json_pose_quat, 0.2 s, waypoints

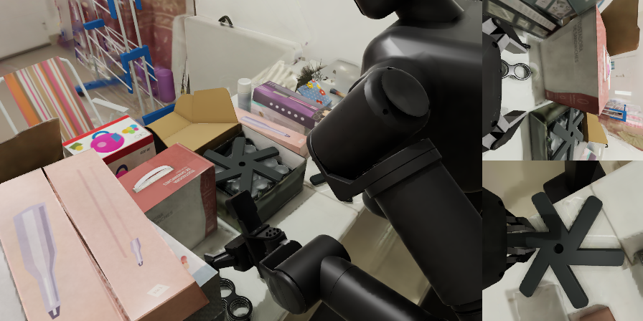R 143 -366 16, 1 1 -100, 91 -42 0, 36. L 250 224 131, 79 -13 -60, -17 -99 -1, 107. Camera -123 629 830, 48 -60 -64, -78 -62 0
{"right": {"position": [0.143, -0.366, 0.016], "rotation": [0.003, -0.844, -0.537, -0.006], "gripper": 0.036}, "left": {"position": [0.250, 0.224, 0.131], "rotation": [0.032, 0.890, -0.077, 0.448], "gripper": 0.107}}

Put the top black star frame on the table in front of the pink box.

{"right": {"position": [0.140, -0.368, 0.012], "rotation": [0.002, -0.844, -0.537, -0.002], "gripper": 0.000}}
